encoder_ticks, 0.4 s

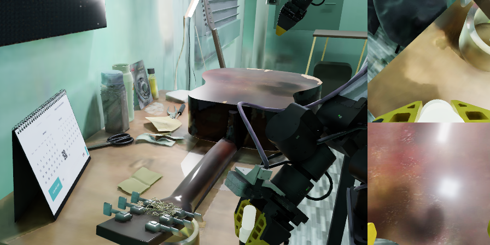R joints -13 76 98 -84 -6 -12, 272 -273 319, 49 0 -87, 1 -100 1, 94. L joints 45 67 21 1 -1 -1, 207 443 62, 48 51 -71, 72 -69 -1, 24. Camera 136 891 433, 36 -86 -36, -92 -38 1
1902,2917,3168,1095,1977,1912,94,2565,2812,2283,2062,2036,2041,24

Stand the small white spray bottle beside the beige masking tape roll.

1902,2917,3168,1095,1977,1912,94,2575,2826,2288,2070,2050,2051,20
